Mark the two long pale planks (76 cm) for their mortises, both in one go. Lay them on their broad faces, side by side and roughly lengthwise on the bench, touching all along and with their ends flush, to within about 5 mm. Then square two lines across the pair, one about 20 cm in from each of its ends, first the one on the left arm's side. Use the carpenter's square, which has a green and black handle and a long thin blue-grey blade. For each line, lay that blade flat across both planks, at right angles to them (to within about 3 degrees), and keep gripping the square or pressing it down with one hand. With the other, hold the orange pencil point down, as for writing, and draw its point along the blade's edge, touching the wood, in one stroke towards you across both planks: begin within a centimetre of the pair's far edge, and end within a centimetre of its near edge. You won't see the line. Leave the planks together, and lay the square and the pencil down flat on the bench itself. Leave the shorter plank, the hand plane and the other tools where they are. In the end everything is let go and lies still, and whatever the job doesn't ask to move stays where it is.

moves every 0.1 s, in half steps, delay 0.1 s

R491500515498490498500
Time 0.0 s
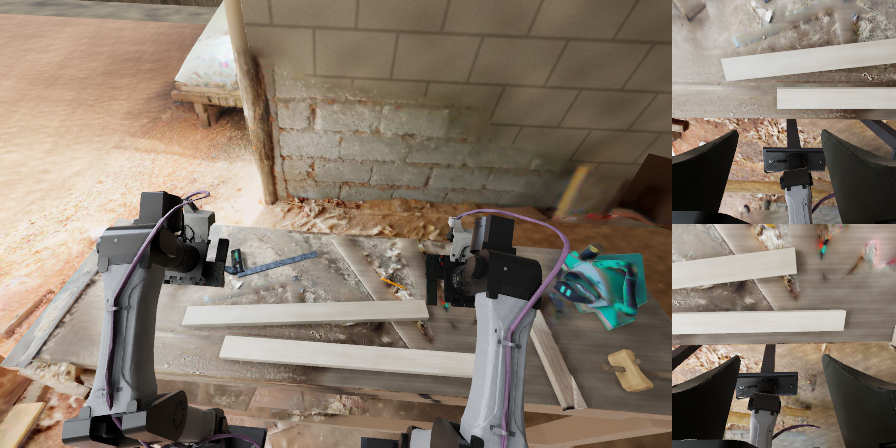C548 R567645328506589546600496495087 L428643337502589545600501495087

R482502531498480496500
R460514558495462492500
R443518574493446486500
R424528583491434483500
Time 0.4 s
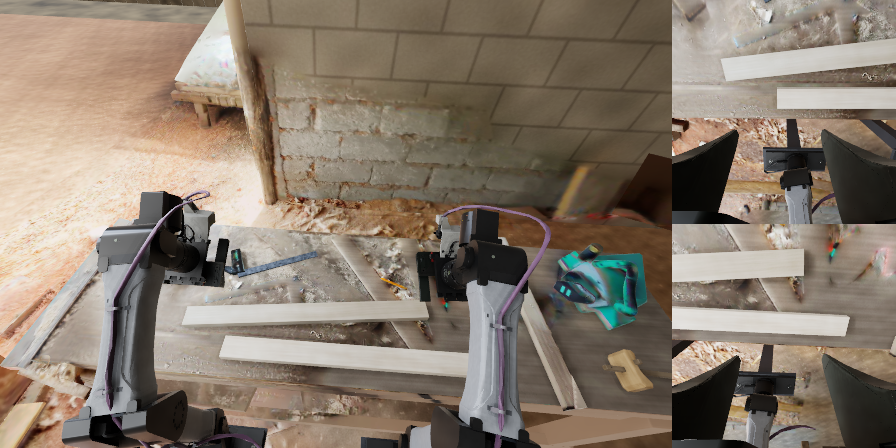C548 R562648333501591542600496506087 L428643337502589545600501495087

R418536585491430481500
R411542580491428481500
R405544576493426480500
R395550569495426480500
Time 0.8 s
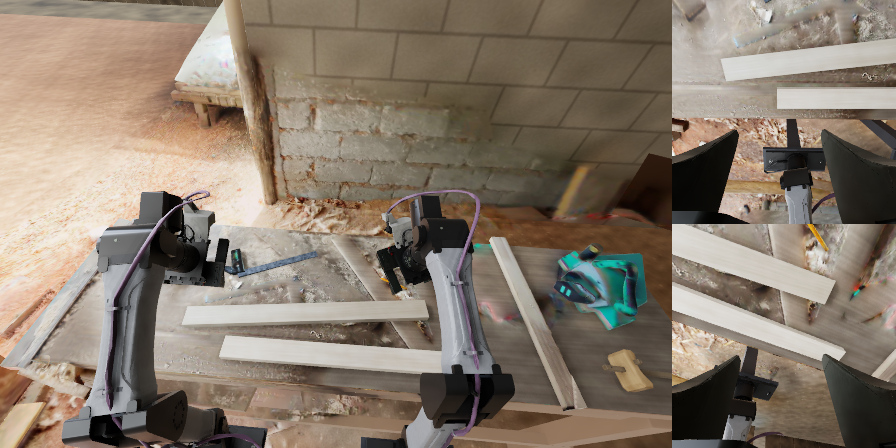C548 R547658345493595530590493543087 L428643337502589545600501495087

R388554563495424482500
R384558551495426482500
R381560544495426484500
R378564534495426484500
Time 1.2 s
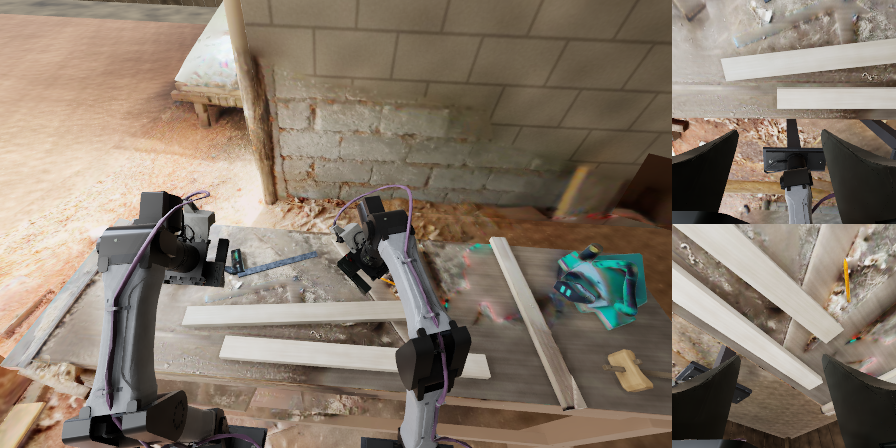C548 R527670352491598518566492575087 L428643337502589545600501495087

R376566526497428484500
R377570512497428486500
R379572504497430486500
R392568499497436488500
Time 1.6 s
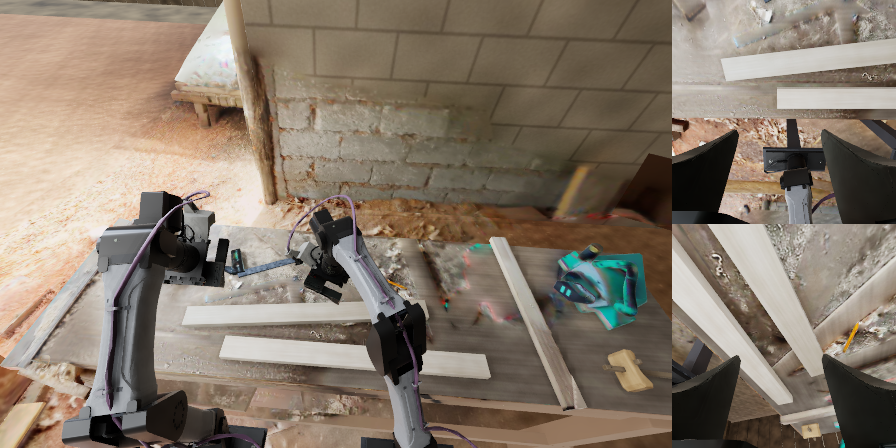C548 R506684353494599508533495594087 L428643337502589545600501495087

R402568498497442488500
R424562499499454492500
R440556504500464494500
R455550509502472496500
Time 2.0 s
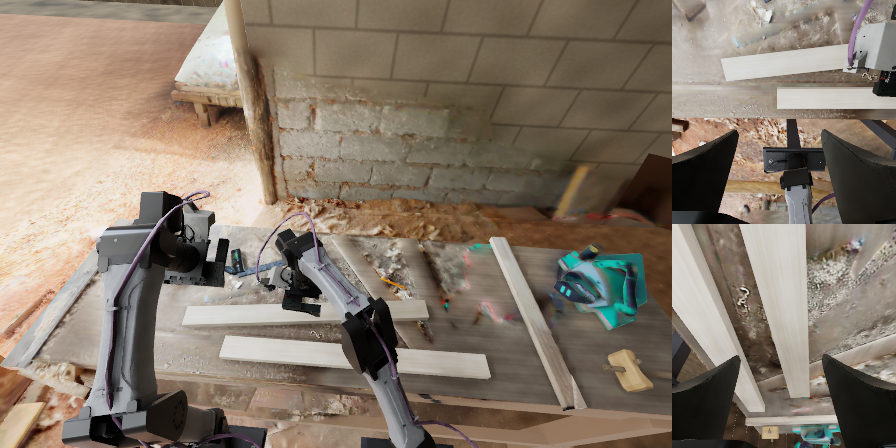C548 R492697350498600500505500600087 L428643337502589545600501495087

R461552512502478496500
R471546514502484498500
R479540513502488498500
R487522511502492498500
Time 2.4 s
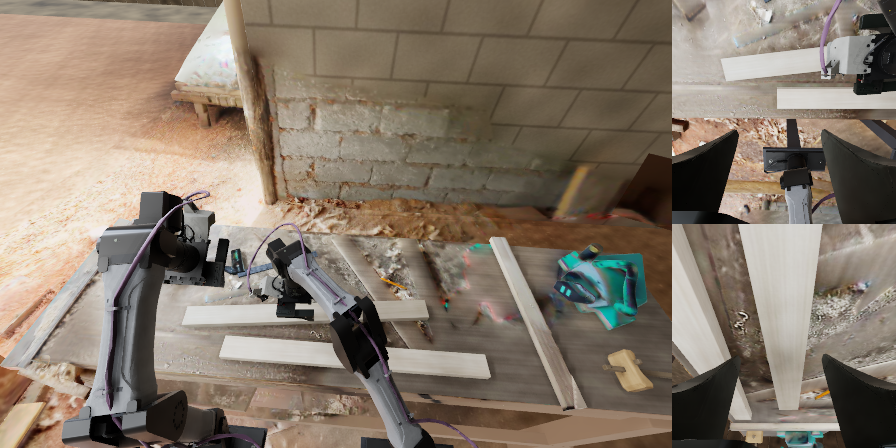C548 R487705351500600500497500600087 L428643337502589545600501495087

R491512507502494498500
R492506505502494498500
R492504505504494500500
R492502505504494500500
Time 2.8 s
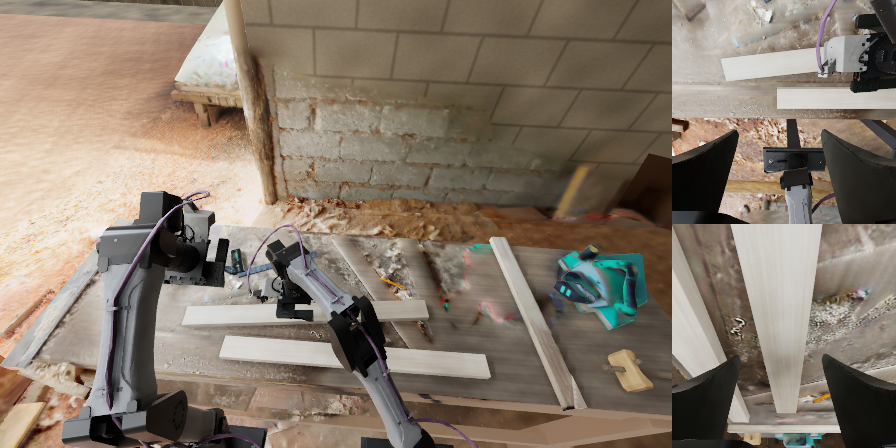C548 R486707351500600499496501600087 L428643337502589545600501495087

R492502503502494500500
R494502502502494498500
R494502502502494498500
R494502502502494498500
R494502502502494498500
R494502502502494498500
R496502502
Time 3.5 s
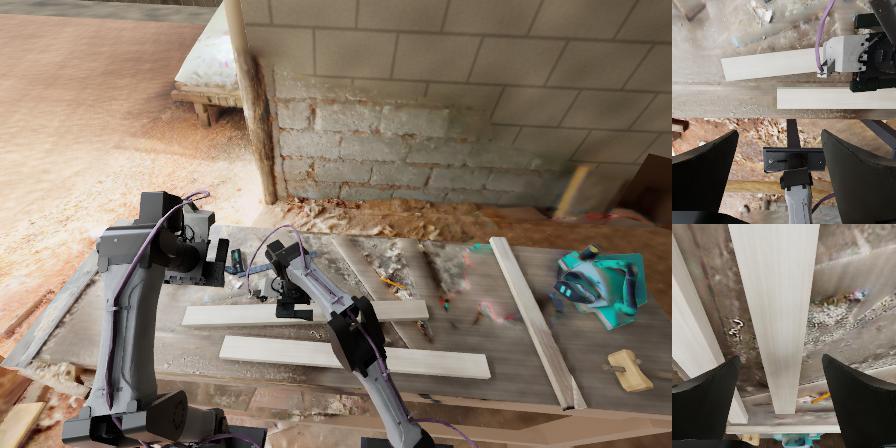C548 R486707351500600500495500600087 L428643337502589545600501495087

R498502504
R498502504
R498502502
R496502502
R498502502
R498502504
R498502502
R496502502
R496502502
R498502502
R498502502
R498502502
R498502502
R495536492496498496500
R493570480491500491500
R494580476489500489500
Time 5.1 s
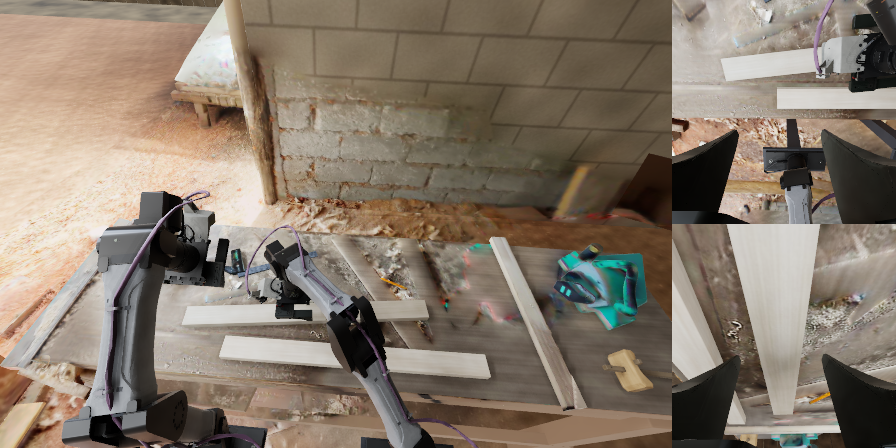C548 R485708352500600501494499600087 L428643337502589545600501495087

R495574480491502491500
R494548494498504498500
R494530504504506502500
R491512509506504504500
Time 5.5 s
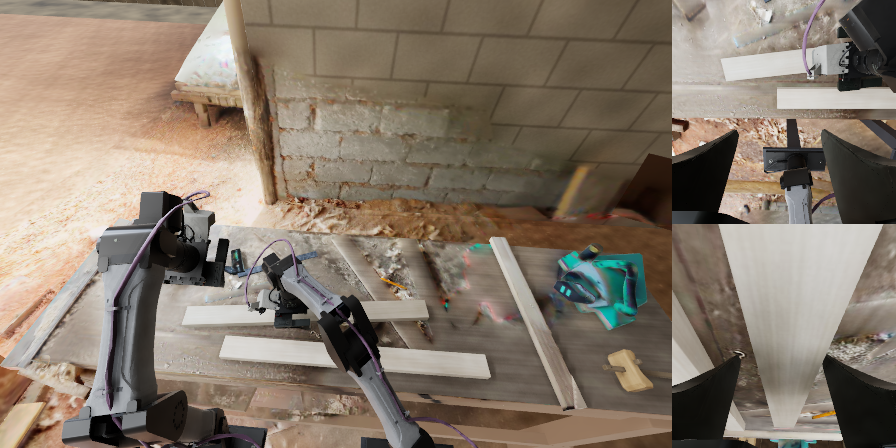C548 R484719349503600498492503600087 L428643337502589545600501495087

R491500511508504507500
R491496509506504504500
R498494504
R498494502
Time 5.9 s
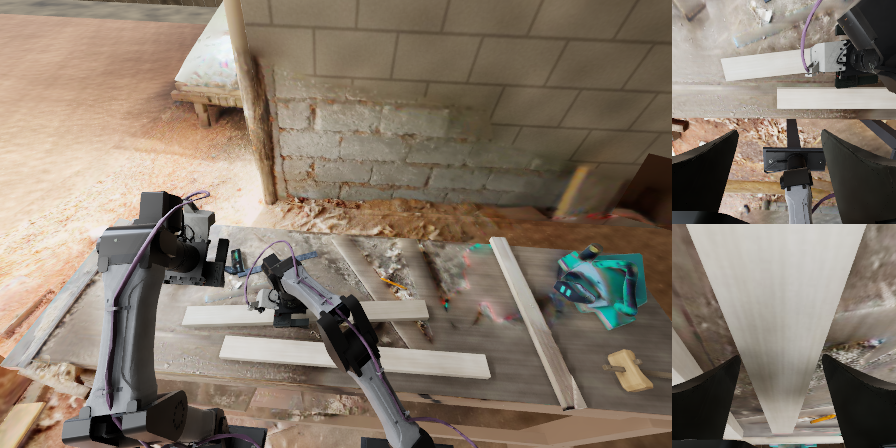C548 R482721351502600501493499600087 L428643337502589545600501495087

R498494502
R498494500
R498494502
R498494502
R498494502
R498494502
R498494502
R498494502
R498494500
R498494500
R500494500
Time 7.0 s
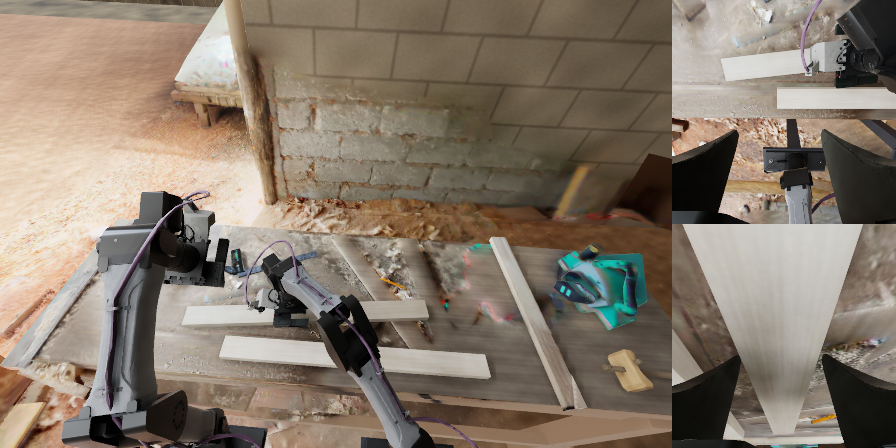C548 R482721351501600501494499600087 L428643337502589545600501495087

R500494500
R500494500
R500494500
R500494500
R500494500
R500494500
R500494500
R500494500
R500494500
R500494500
R500494500
R500494500500500502460
R500494500500500502460
R500494500500500502460
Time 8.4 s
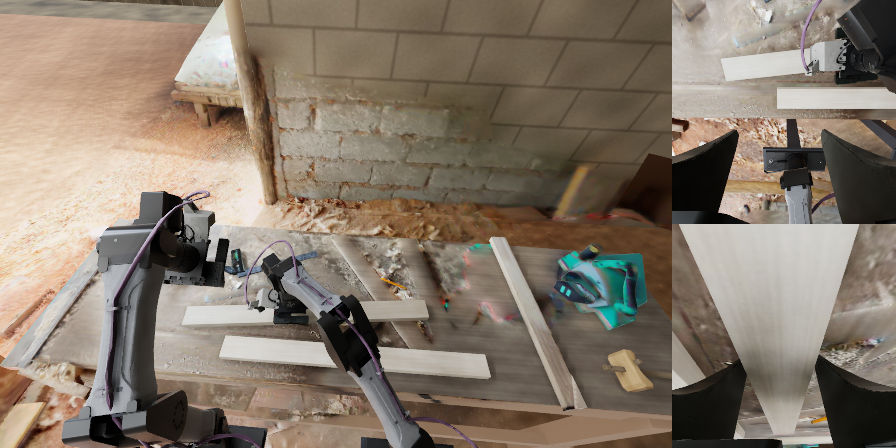C548 R482721351501600502494498600065 L428643337502589545600501495087

R498494498500500502460
R498494498500500502460
R500494498498500502460
R492474505504500506490
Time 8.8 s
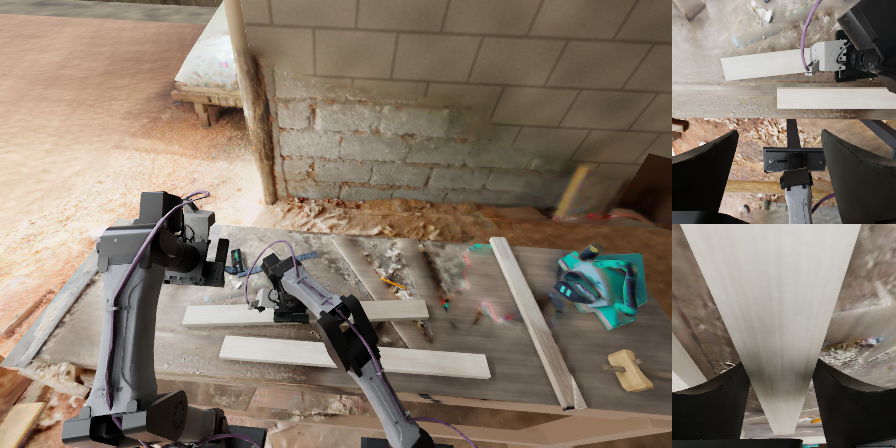C548 R482721352501600502494498600060 L428643337502589545600501495087

R483454515509500511490
R485430513509500511490
R487406513509500511490
R507366518513500513490
R526336528521500517490
R568354536523502516490
R607384547523502514490
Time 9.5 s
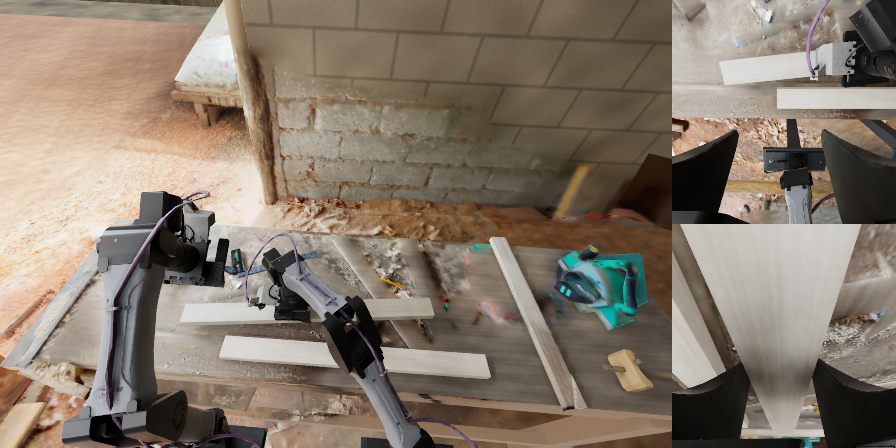C548 R485710350500600500495500600060 L428643337502589545600501495087

R642442543514502503490
R650490538504498494490
R630522528499494492490
R611526525499492492490
